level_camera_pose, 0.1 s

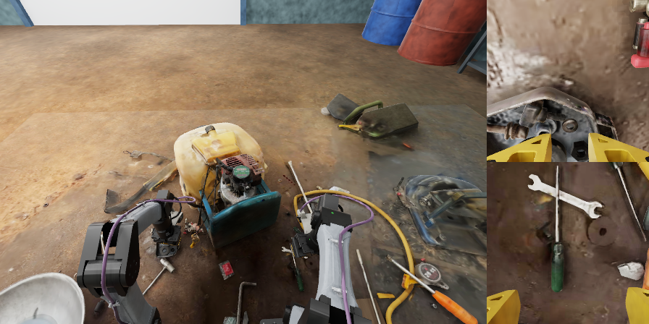R 218 712 294, -2 99 14, 99 0 14, 58. L -276 831 371, -1 100 -1, 99 1 -11, 18. Camera 1106, 1 72 70, 100 -1 0
R555678324498599514599500514058 L431708343499600499599501489018

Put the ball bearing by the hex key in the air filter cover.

L432701341500600500599500488018
